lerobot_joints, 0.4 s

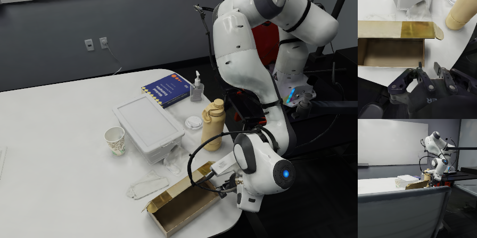R joints 5 59 44 -110 -75 109 -15, 401 309 97, 15 -49 -86, -94 -34 3, 40. Camera 704 735 935, -21 -68 -70, -95 30 0
{"j1.pos": 4.9, "j2.pos": 59.4, "j3.pos": 43.8, "j4.pos": -110.3, "j5.pos": -75.0, "j6.pos": 108.8, "j7.pos": -15.3, "grip.pos": 46}

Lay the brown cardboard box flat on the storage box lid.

{"j1.pos": 1.8, "j2.pos": 57.5, "j3.pos": 43.7, "j4.pos": -115.3, "j5.pos": -78.5, "j6.pos": 112.6, "j7.pos": -13.6, "grip.pos": 45}
